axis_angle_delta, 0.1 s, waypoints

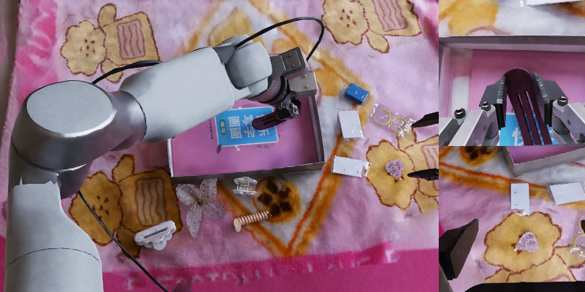R 472 -250 132, 11 61 -79, 99 -17 0, 99. L 600 -53 43, 20 -38 -90, -96 -24 -12, 25. Camera 94 94 1064, 38 1 -93, 2 -100 0

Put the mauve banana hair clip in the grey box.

right position: 0.0 0.0 0.0; rotation: 0.42 0.88 0.21 0.2; gripper: 10.0
left position: 0.1 0.1 -1.4; rotation: -0.58 0.23 -0.78 0.3; gripper: 0.0
